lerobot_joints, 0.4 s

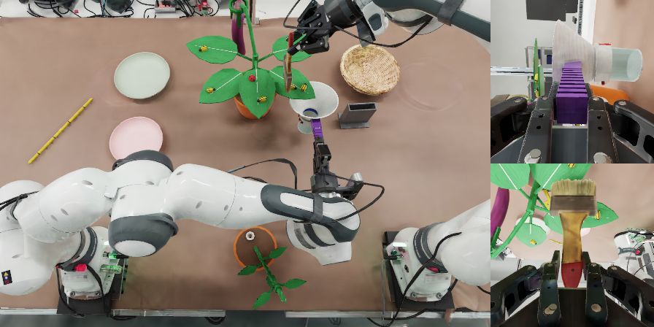R joints 38 -7 -7 -114 44 123 98, 454 -91 451, -5 69 -73, -100 -9 -2, 31. L joints -75 56 -22 -74 100 85 -41, 292 -193 213, 99 1 -12, -12 -5 -99, 23. Camera -84 17 1053, 35 1 -94, 0 -100 -1
{"right_j1.pos": 38.2, "right_j2.pos": -7.0, "right_j3.pos": -7.0, "right_j4.pos": -113.8, "right_j5.pos": 43.7, "right_j6.pos": 122.9, "right_j7.pos": 97.6, "right_grip.pos": 36, "left_j1.pos": -74.7, "left_j2.pos": 56.5, "left_j3.pos": -21.6, "left_j4.pos": -73.7, "left_j5.pos": 99.8, "left_j6.pos": 85.5, "left_j7.pos": -40.6, "left_grip.pos": 27}

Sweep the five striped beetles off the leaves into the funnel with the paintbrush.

{"right_j1.pos": 38.1, "right_j2.pos": -6.8, "right_j3.pos": -7.2, "right_j4.pos": -113.1, "right_j5.pos": 45.3, "right_j6.pos": 122.6, "right_j7.pos": 98.7, "right_grip.pos": 0, "left_j1.pos": -75.7, "left_j2.pos": 57.6, "left_j3.pos": -19.7, "left_j4.pos": -75.0, "left_j5.pos": 102.3, "left_j6.pos": 85.5, "left_j7.pos": -39.8, "left_grip.pos": 0}
